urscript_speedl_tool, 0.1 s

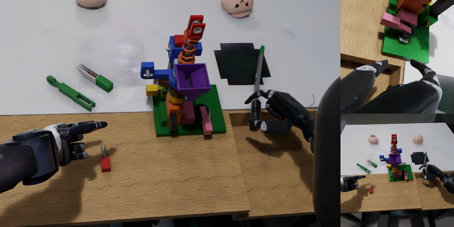R 290 758 510, -69 70 20, -21 -45 87, 35, tips -3 93 169, -5 147 186, -16 93 120, -33 96 122, -55 97 120. L -57 692 411, 84 19 50, -45 77 45, 47, tips -1 104 160, -1 174 167, 8 104 106, 27 105 107, 46 109 110. Camera 849, 11 83 54, 99 -13 0

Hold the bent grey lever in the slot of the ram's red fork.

speedl(in_tool([-0.035, 0.016, 0.005, 0.17, -0.45, -0.50]), a=5) # right
rq_move(134) # right
set_thumb([0.000, 0.000, 0.000]) # right
set_index([0.000, 0.000, 0.000]) # right
set_middle([0.000, 0.000, 0.000]) # right
set_ring([0.000, 0.000, 0.000]) # right
set_little([0.000, 0.000, 0.000]) # right
speedl(in_tool([0.000, 0.000, 0.000, 0.00, 0.00, 0.00]), a=5) # left
rq_move(111) # left
set_thumb([0.000, 0.000, 0.000]) # left
set_index([0.000, 0.000, 0.000]) # left
set_middle([0.000, 0.000, 0.000]) # left
set_ring([0.000, 0.000, 0.000]) # left
set_little([0.000, 0.000, 0.000]) # left
